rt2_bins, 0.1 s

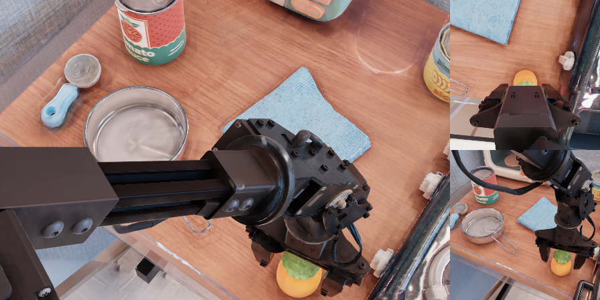R 230 -97 40, 2 -1 -100, 12 -99 1, 50. Camera 38 -155 583, 40 28 -88, 57 -82 0

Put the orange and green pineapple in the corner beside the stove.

0 128 128 127 129 128 127 2
